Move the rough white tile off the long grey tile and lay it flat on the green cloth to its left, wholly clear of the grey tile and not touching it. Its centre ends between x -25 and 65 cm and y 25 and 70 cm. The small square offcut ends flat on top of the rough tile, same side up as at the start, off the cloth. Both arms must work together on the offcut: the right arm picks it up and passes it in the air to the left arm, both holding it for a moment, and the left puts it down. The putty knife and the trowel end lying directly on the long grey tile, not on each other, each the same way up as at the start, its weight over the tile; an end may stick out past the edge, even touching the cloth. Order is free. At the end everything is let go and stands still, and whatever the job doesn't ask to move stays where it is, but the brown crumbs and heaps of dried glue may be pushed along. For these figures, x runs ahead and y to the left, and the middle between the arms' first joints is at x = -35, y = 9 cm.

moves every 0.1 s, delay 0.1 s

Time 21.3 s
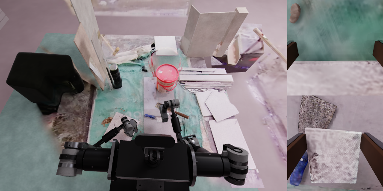C559 R543845390501600500517499401051e576797317 L479869360526596489462500408074e400816312

R502501501
hold
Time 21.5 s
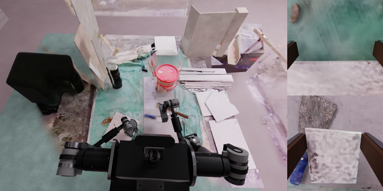C559 R543845390501600500517500401051e578798318 L479869360526596489462500408074e400816312

hold
hold
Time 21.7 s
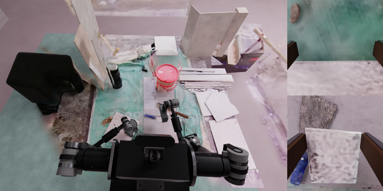C559 R543845390501600500517500401051e578798318 L479869360526596489462500408074e400816312

hold
hold
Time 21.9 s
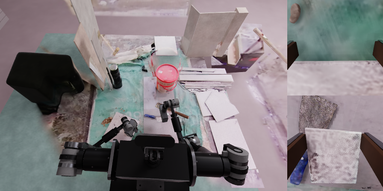C559 R543845390501600500517500401051e578798318 L479869360526596489462500408074e400816312

L503495499
L506490497
L515480499500498498500
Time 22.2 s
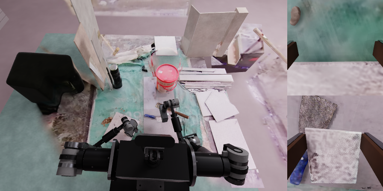C559 R543845390501600500517500401051e578798318 L480867360526596489461500408074e402816312

L522471502500497496500
L527474511500493493500
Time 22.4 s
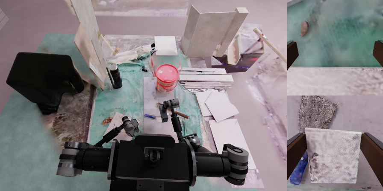C559 R543845390501600500517500401051e578798318 L485861360529595490464501407074e405816312

L530478519499490491500
L527481519499490491500
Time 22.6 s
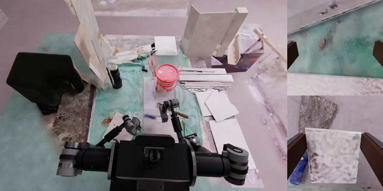C559 R543845390501600500517500401051e578798318 L490857363535593491469502405074e408815313

L525483519499490491500
L522485516499491492500e505497508
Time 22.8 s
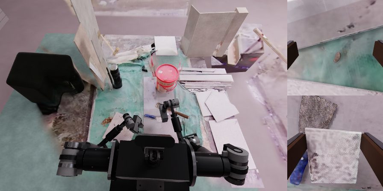C559 R543845390501600500517500401051e578798318 L496853367542591493477503403074e412815313

L520487515500492493500e500497509
L519488515500493494500
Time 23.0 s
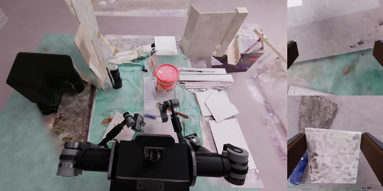C559 R543845390501600500517500401051e578798318 L502850371549587496486504401074e414814315

L519487514499493493500
Re500500500 L511493508500496496500e494497509
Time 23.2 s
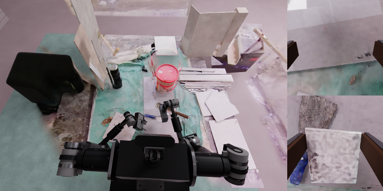C559 R543845390501600500517500401051e578798318 L506847373552585498490504401074e414814316

L511494508500496497500e491497511
L516489514499493494500
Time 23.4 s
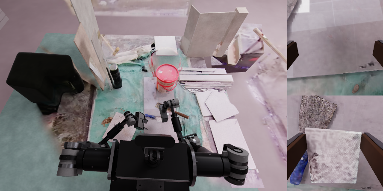C559 R543845390501600500517500401051e578798318 L509845375555583500495504400074e414813317

L519487514499492493500
L519488514500492493500
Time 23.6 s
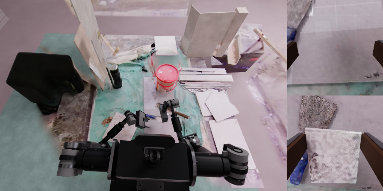C559 R543845390501600500517500401051e578798318 L514842379560580503501503400074e416813317

L517489513500493494500e498497508
L516489512499494495500e494496513
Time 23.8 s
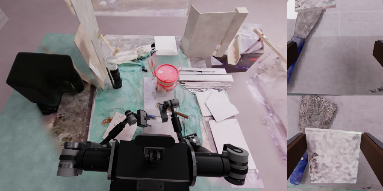C559 R543845390501600500517500401051e578798318 L518840381564577507507503400074e417812318

L514490512499495495500
L514491510500495495500
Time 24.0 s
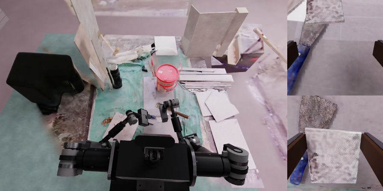C559 R543845390501600500517500401051e578798318 L521838384566574509511502401074e417812319

L511493508500495496500
L508495506499496497500e492497510
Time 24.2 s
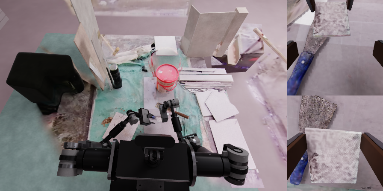C559 R543845390501600500517500401051e578798318 L523836386568572511514501401074e418812320

L504497503e488497512
hold
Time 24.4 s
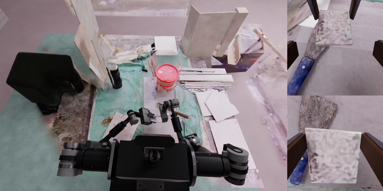C559 R543845390501600500517500401051e578798318 L525835386569571512517500401074e417811321

hold
hold
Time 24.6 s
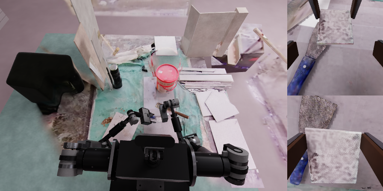C559 R543845390501600500517500401051e578798318 L525835387569571512517500401074e417811322

L503504501
L506507501
L510511502
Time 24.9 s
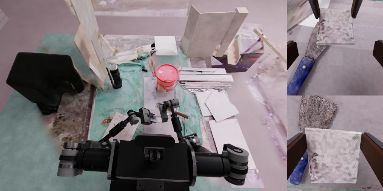C559 R543845390501600500517500401051e578798318 L526837387569571512517500401074e417811322

L513515503e497496511
L513514502e495495513
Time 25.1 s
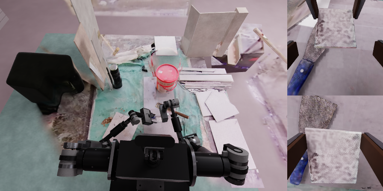C559 R543845390501600500517500401051e578798318 L529839387569571512517500401074e418811322

L510512503
L509509502
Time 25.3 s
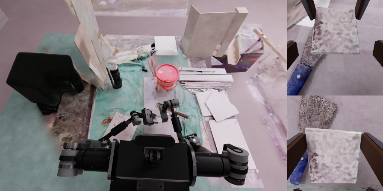C559 R543845390501600500517500401051e578798318 L531842388569571512517500401074e417810325

L507507501
L503504501500501500460
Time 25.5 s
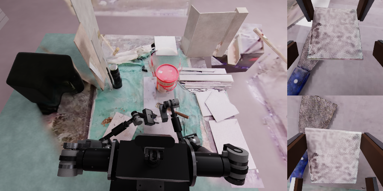C559 R543845390501600500517500401051e578798318 L533844388569571512517500401074e418809325

L501501500500501500460e496499505
L500500500500500500460
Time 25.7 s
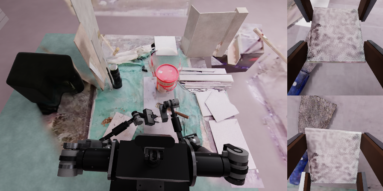C559 R543845390501600500517499401051e578798318 L534845388569571511516500401054e419809326

L500500500500500500460
L500499500500500500460
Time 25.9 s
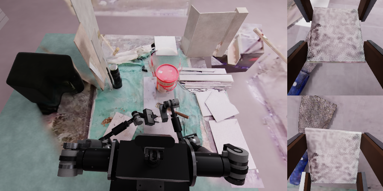C559 R543845390501600500517500401051e578798318 L534845388569571511516500401054e418809326

hold
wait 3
R500500500500500500523
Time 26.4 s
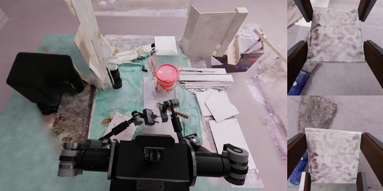C559 R543845390501600500517499401051e578798318 L534845388569571511516500401054e418809326

R500500500500500500523
R500500500500500500514
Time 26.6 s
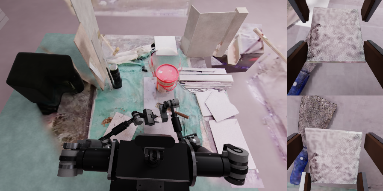C559 R543845390501600500517500401067e578798318 L534845388569571511516500401054e418809326

hold
hold
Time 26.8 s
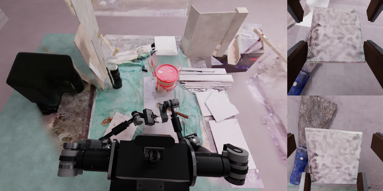C559 R543845390501600500517500401073e578798318 L534844388569571511516500401054e418809326

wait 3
R505497501
R509493502
R520488505 L494501499
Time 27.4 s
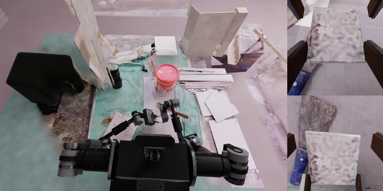C559 R545844390501600499517499401073e579798319 L534844388569571511516500401054e418809326

R530484507e530506517 L488503498
R540485510e539507519 L473506495500500501490
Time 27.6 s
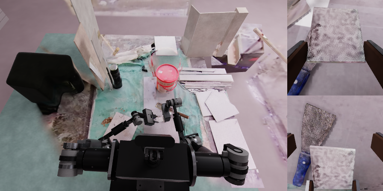C559 R551840390500600499517499401073e585799322 L531845388569571512516500401054e415810325

R551486513 L460507492500500502490
R545488510 L449509490500500503490
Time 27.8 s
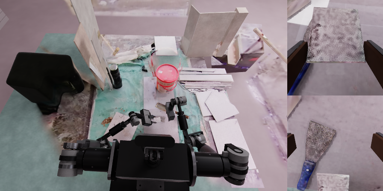C559 R562837393501600499517499402073e592800325 L522846387568572512516500401054e408811324

R539491509 L442510489500500503490
R527494507 L439511488499500503490
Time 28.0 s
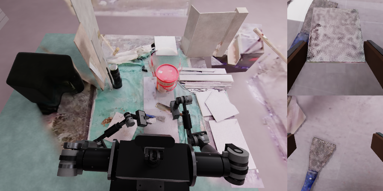C559 R571835394501600499517499402073e597801326 L510848385567574512516501401054e398813321

R516496504 L439511488499500503490
R507498501 L439511488500500503490
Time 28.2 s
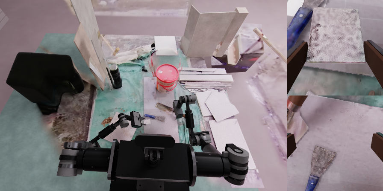C559 R574835395501600500517499401073e600801327 L499850383565575511516500401054e390813318

Re508500503 L439511488499500503490
Re508500504 L439511488499500503490
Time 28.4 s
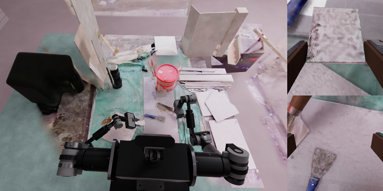C559 R575834395501600500517500401073e601801327 L486852381564576511516500401054e379812315

L439511488500500503490
L449513490
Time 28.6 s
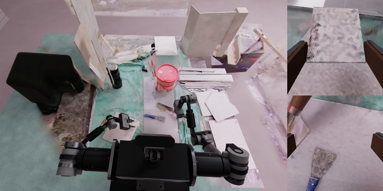C559 R575834395501600500517500401073e602801328 L472854379562578511516501401054e368810311

L461515492499500502490
L479520495
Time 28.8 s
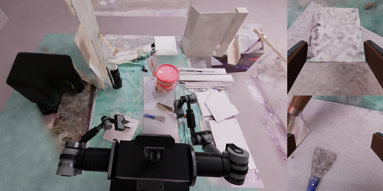C559 R575834395501600500517500401073e602801328 L460858377561579510516500401054e360808307

L494523499
L499516499
